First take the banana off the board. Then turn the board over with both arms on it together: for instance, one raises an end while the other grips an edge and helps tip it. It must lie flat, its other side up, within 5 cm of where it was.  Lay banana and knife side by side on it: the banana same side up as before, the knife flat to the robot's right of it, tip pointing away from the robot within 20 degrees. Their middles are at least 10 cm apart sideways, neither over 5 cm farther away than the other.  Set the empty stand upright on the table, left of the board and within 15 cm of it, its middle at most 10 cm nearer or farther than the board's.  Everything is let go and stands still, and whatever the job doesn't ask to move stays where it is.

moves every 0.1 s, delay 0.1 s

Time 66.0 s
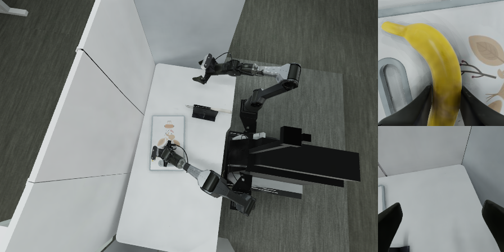C576 R514724387422557527532499595098 L469783276487598513515489598034

L498499506
L499498505
L500499503
hold
hold
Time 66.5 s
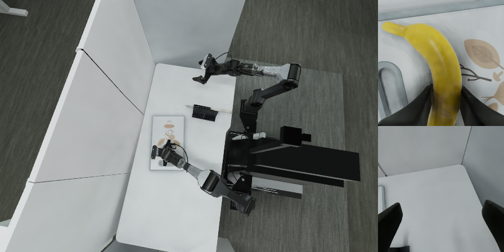C576 R514724387422557527532499595098 L469783278485598514515488598034

hold
L500499500500500500521
L501498500500500500521
L502491499499500500517
L501481496
L506470498501499501500
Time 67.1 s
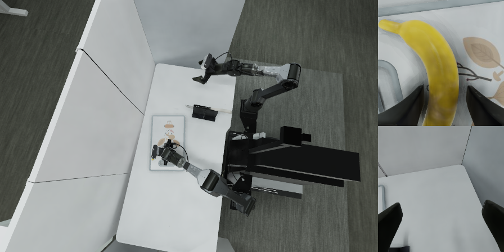C576 R514724387422557527532499595098 L470785278487598514515488598054

L511459501502499502500
L522454513505498505511
L533456523508496506511
L545464535513494508506
L551470543517493510500
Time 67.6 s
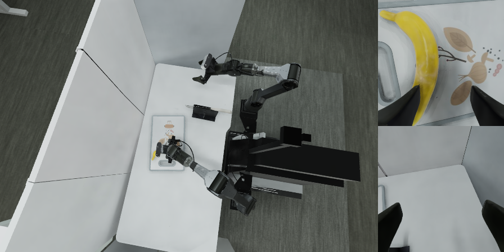C576 R514724387422557527532499595098 L480771286481596521512481598065

L556474545521493511500
L558475545524494511500
L559476542527495510500
L560477540530497509500
L562478538533499506500
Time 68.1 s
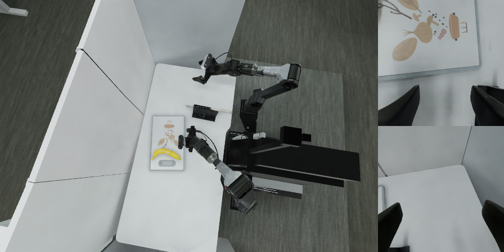C576 R514724387422557527532499595098 L507766306468582547507453588065

L564477537535501504500
L566475534536505500500
L567474531538506497500
L570473527538509493500
L571472525538512492500
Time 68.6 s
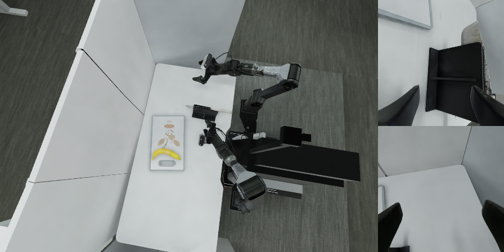C576 R514724387422557527532499595098 L535760321472551581508417555065

L564475518534513491500
L559479512529513490500
L543483506521511492500
L531487503515509494500
L517491500508505497500
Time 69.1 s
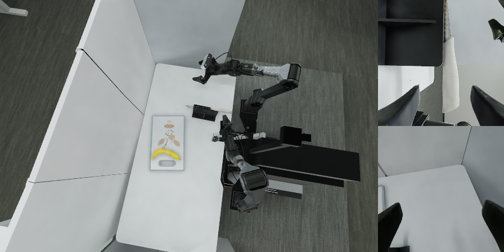C576 R514724387422557527532499595098 L557752328489519598501402519065

L508495499504503499500
L503497498
L502498498
L501499498
L501499498
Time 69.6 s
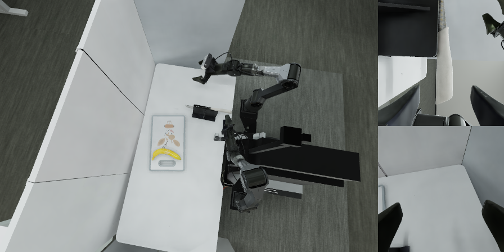C576 R514724387422557527532499595098 L559751328491516598499401516065

L501499498
L500498499
L499498499
L498498500
L498498500
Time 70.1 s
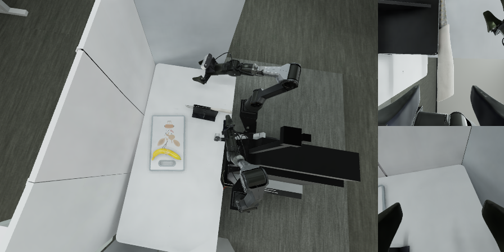C576 R514724387422557527532499595098 L560752327493516598500401516065

L498499506
L498500511502500501500
L497502524
L496505535503500501500
L496506538504500500500
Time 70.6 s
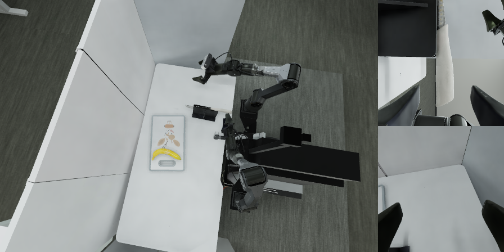C576 R514724387422557527532499595098 L559752333493513599502401513065

L498509536
L501508526
L502506517500500499500
L502505510
L501504506
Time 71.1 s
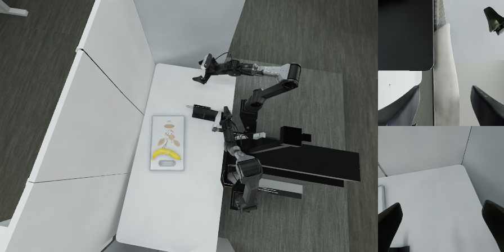C576 R514724387422557527532499595098 L558754342493510599503401510065

L501503504
L501502504
L501502504500500499460
L501502504500500499460
L501502503500499499460
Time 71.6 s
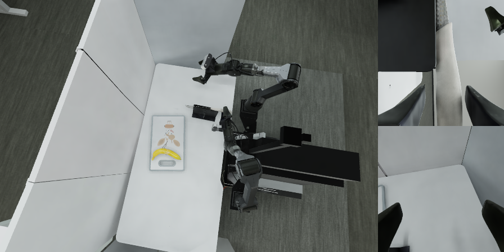C576 R514724387422557527532499595098 L558754343493509599503400510031

L501501501499499499469
L500502500499500499473
L500502500499500500473
L500502500499500500473
L500502500
L500502500
L500502500
L500502499
L500502499
hold
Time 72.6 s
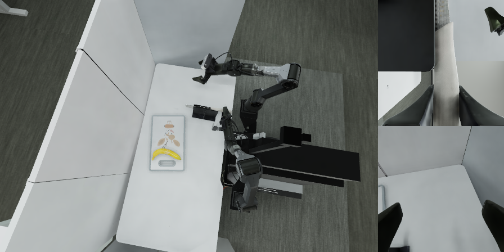C576 R514724387422557527532499595098 L558754343493509599502400510028

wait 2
L500496500
L500490500
L500477500
L500463500
L501449500
L502436500505501501490
L500437500505500502490
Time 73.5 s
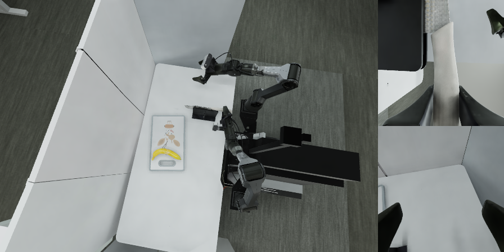C576 R514724387422557527532499595098 L558747343492517598500401517028

L498441501505500503490
L487459501498498505490
L477475500491495507490
L459497495480492510490
L445511490473490512490
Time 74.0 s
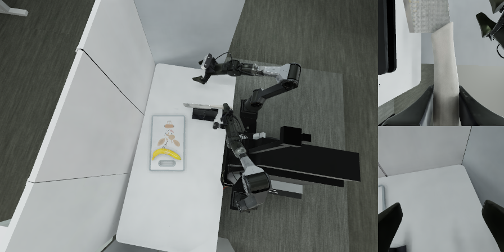C576 R514724387422557527532499595098 L553741342487531594504405532028

L435521484467491512490
L432525480464492511490
L431530476462494510490
L432534473460497509490
L433534470460500506490
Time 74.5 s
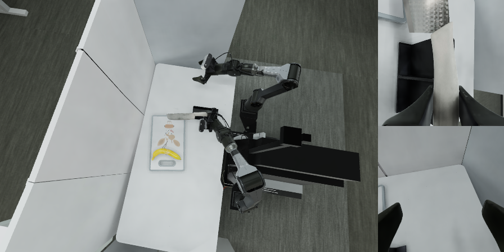C576 R514724387422557527532499595098 L526758332472574561507438578028

L433533467461501503490
L437532466465503501490
L442532465468503500490
L454531472476503500490
L463530477482503500490
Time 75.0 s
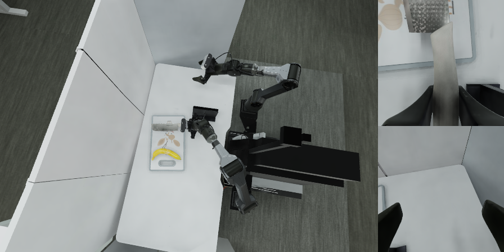C576 R514724387422557527532499595098 L502776315475596515509487599028

L476524489491503501490
L484518497497502502490
L489507503501501503490
L490499506504501504490
L491497506504501504490
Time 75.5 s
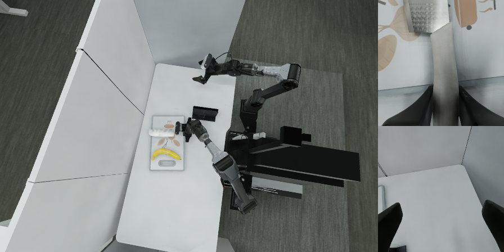C576 R514724387422557527532499595098 L498786311478597505510497599028

L491497506504501504490
L491497505504501504490
L492497505503501503490
L492497505503501503490
L492497505503501503490
L492497505503501503490
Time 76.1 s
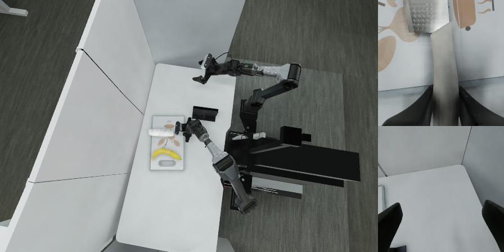C576 R514724387422557527532499595098 L498786311477597506511496599028

L494498504502501502490
L496498502
L498498501
hold
hold
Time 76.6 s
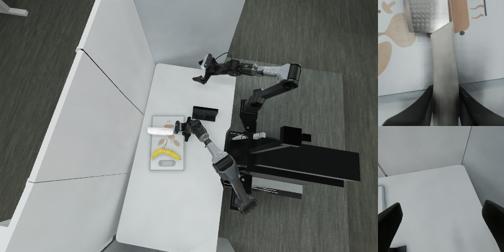C576 R514724387422557527532499595098 L497786312475597508512495599028

L499499500501499500523
L500498500501499500523
L502492499500499500518
L505486497
L510477497499503499500
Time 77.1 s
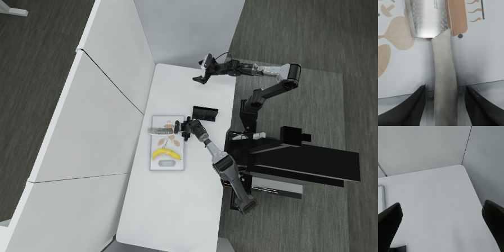C576 R514724387422557527532499595098 L496785313475596509512494599049

L513468497500506499500
L519467500501514498511
L525471503502521497511
L530481509503531498505
L531487514505538499500
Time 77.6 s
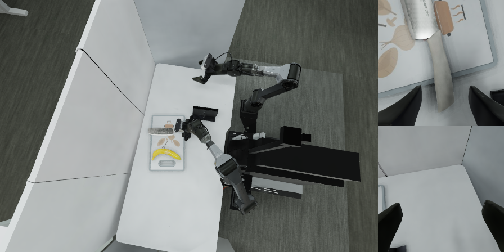C576 R514724387422557527532499595098 L500774313478596515532492594060

L532491517507541501500
L532492518508542502500
L532492518509541504500
L531492517510541506500
L531492516511539507500
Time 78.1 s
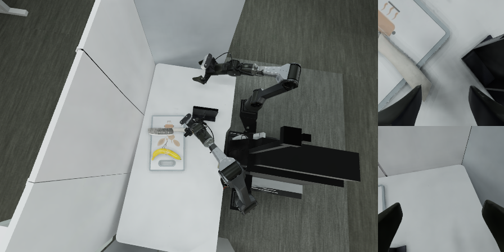C576 R514724387422557527532499595098 L512773319490593534580487559060

L532492516511538508500
L532493515511536510500
L533493515511535511500
L532493514511531510500
L530493513510527509500
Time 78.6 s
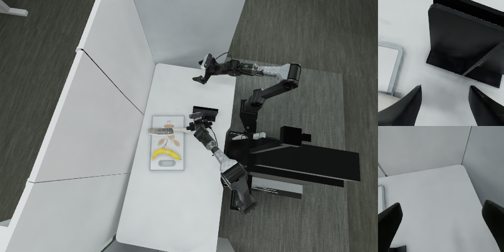C576 R514724387422557527532499595098 L522772325500587549599494510060

L524493509508519507500
L519494507506514505500
L514494505504507502500
L511494503502504500500
L510495502
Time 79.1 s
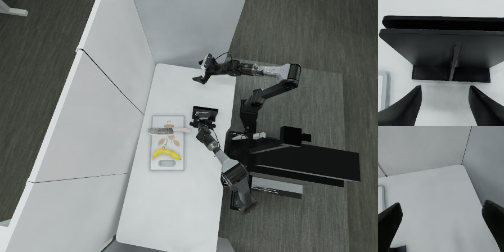C576 R514724387422557527532499595098 L526772327503584555600502491060

L510495502
L510495502
L510495502
L508496501
L505498500
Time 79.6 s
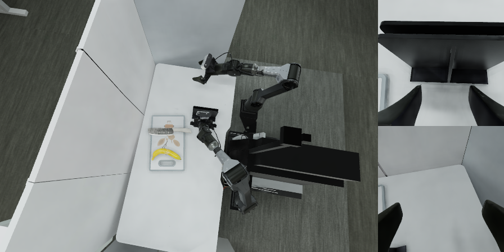C576 R514724387422557527532499595098 L527770328504583556600502490060

L503500499
L502501499
L502501499
hold
hold
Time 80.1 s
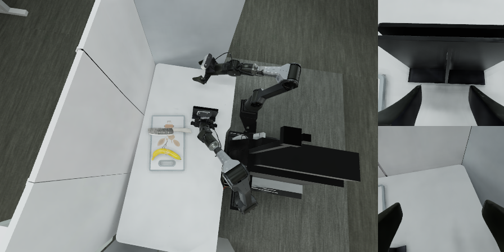C576 R514724387422557527532499595098 L528770328505583556600501490060

hold
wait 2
L500504503500500500485
L500509507500500500485
L501519515501502500493
L501529521
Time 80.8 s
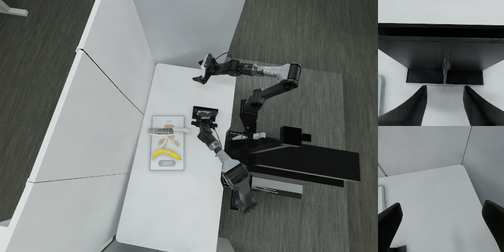C576 R514724387422557527532499595098 L529772329506583555599500489045

L500533523500503501500
L498531523
L497522518
L495515513501500502500
L495508508
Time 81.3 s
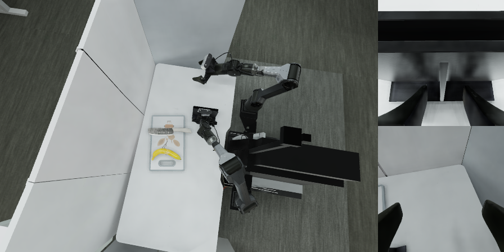C576 R514724387422557527532499595098 L531783335509584554599499486045

L494504506
L495502505
L495503504
L495503504501500502460
L495503504501500502460
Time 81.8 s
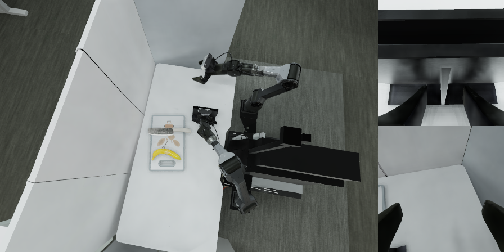C576 R514724387422557527532499595098 L530783336509583555599499485038

L496503503501499501470
L497501502501499500490
L498501501
L498501500
L498501500
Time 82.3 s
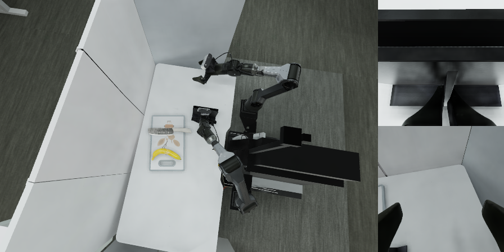C576 R514724387422557527532499595098 L530784337508583556599500486005

L499501499
hold
hold
hold
L499501499
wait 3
L499495499
L500489500
L500475499
L500462499
L493450491
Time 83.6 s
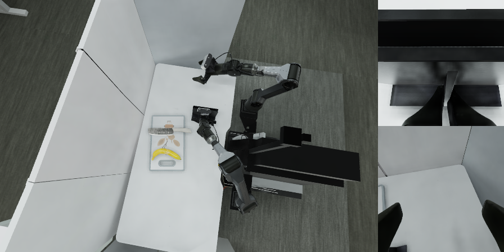C576 R514724387422557527532499595098 L529782336508584554599500486005

L485440486
L471445472502499501496
L460454459501497501496
L453465446501496502496
L453474438500496501496
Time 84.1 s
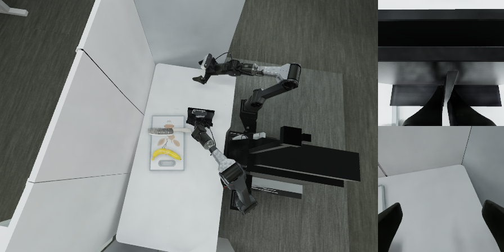C576 R514724387422557527532499595098 L517766324506584554599500489005

L455478435501496500496
L457478435501496500496
L459478434502495500496
L461479433502495500496
L463481432502494500496
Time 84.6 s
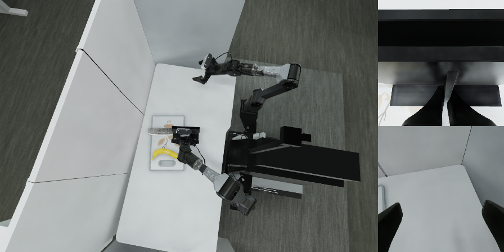C576 R514724387422557527532499595098 L496762295499584554600501499005

L465483432502493500496
L467486432502493499496
L468488431502493499496
L470491431502492499496
L469493431502491500496
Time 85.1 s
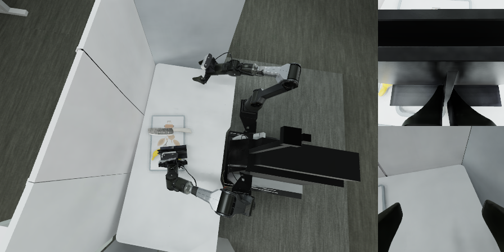C576 R514724387422557527532499595098 L479761264492584554599501513005

L469498432502491500496
L470503432502491499496
L472509432502491499496
L473513432502491499496
L477518440502492500496
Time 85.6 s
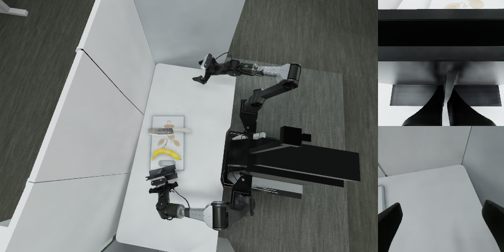C576 R514724387422557527532499595098 L466766232484584552596501529005

L480521447502493500496
L487525464502495500496
L490526477502497501496
L494522491
L496518499
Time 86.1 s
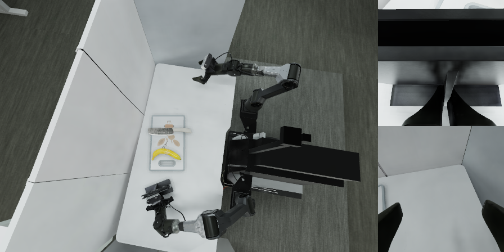C576 R514724387422557527532499595098 L461780215480584551593500537005

L498509503
L500504504
L500499504
L501499504
L501499504
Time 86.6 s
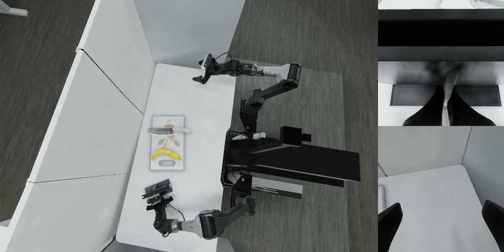C576 R514724387422557527532499595098 L459783215478583551593501537005

L502499503
L502499503
L501499503
L502499503
L502499503
L502499502
L502499501
L501499501
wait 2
L502499500500500499540
L502499500500500499540
L503493496500500499540
L504486491499500499535
L507474484497497499521
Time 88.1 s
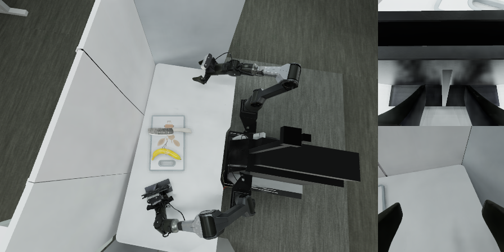C576 R514724387422557527532499595098 L461782216480583553593500536063

L509463476495494499507
L511455472494486499530
L514453471493479498529
L516454473493468499516
L516454474492460502500
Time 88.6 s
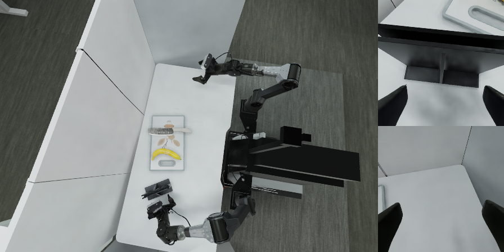C576 R514724387422557527532499595098 L466765207474586543584499554099

L515454473493455506500
L515454473495454510500
L517453474498455514500
L518452475501456517500
L520451473504458521500
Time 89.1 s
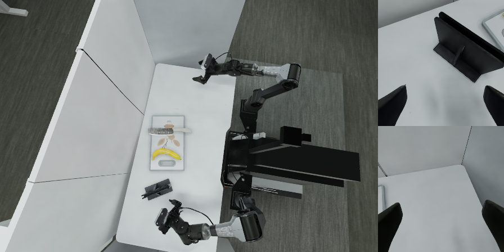C576 R514724387422557527532499595098 L474748198450585515541508591099

L521450473505460524500
L519453476506466525500
L517456479507471525500
L511465485506480521500
L507472490505486517500
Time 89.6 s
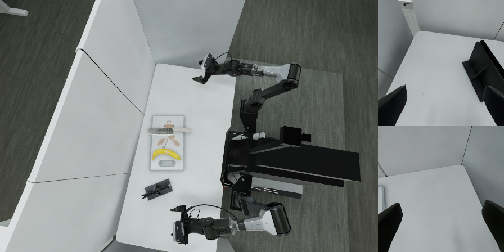C576 R514724387422557527532499595098 L484731188426566488486502599099

L502481495502493512500
L499487497500497508500
L497490498498499505500
L496491498498500504500
L496490499498500504500
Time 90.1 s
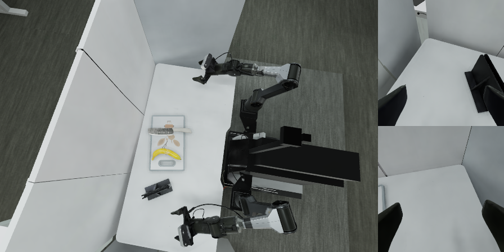C576 R514724387422557527532499595098 L486728187423562485479499598099

L496491499498501504500
L497491499498500504500
L497493500498500503500
L498496500
hold
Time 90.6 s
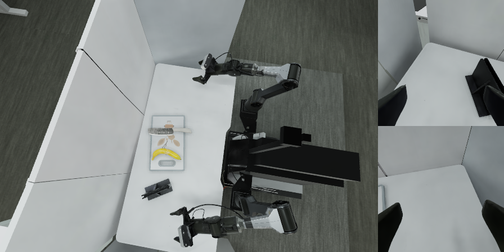C576 R514724387422557527532499595098 L485726187421559483479500598099

hold
hold
hold
hold
hold
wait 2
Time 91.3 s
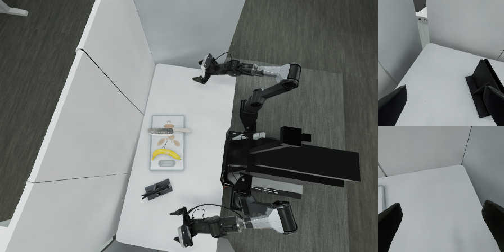C576 R514724387422557527532499595098 L485726187421558483479499598099

hold
hold
hold
hold
hold
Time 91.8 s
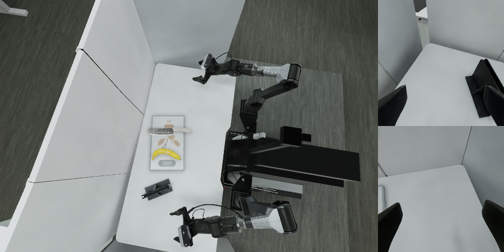C576 R514724387422557527532499595098 L485726187421558483479500598099

done
